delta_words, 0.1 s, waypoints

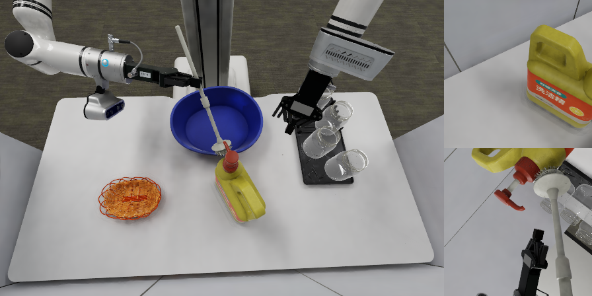R -47 350 283, 99 9 -13, 4 66 75, 16. L 162 418 208, -21 86 -46, -91 0 42, 0. Camera 650, 2 93 36, 100 -2 0

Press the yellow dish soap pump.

R right 0 tipaway 0 close 16 L left 77 up 30 near 42 tipnear 1 ccw 1 tipleft 1
